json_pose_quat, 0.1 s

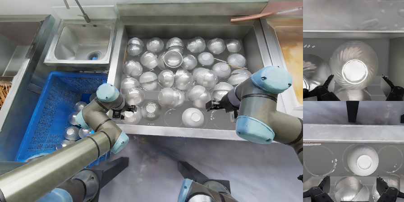R 415 -330 126, -1 0 -100, 0 100 0, 84. L 417 162 -5, 0 0 -100, 0 100 0, 83. Camera 250 -44 726, 31 7 -95, 6 -100 -5
{"right": {"position": [0.415, -0.330, 0.126], "rotation": [0.003, -0.002, -1.000, -0.001], "gripper": 0.084}, "left": {"position": [0.417, 0.162, -0.005], "rotation": [0.002, 0.002, 1.000, 0.001], "gripper": 0.083}}

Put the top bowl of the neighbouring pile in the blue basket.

{"right": {"rotation": [0.004, -0.002, -1.000, 0.000]}, "left": {"position": [0.416, 0.157, -0.016], "rotation": [0.001, 0.001, 1.000, 0.002], "gripper": 0.084}}
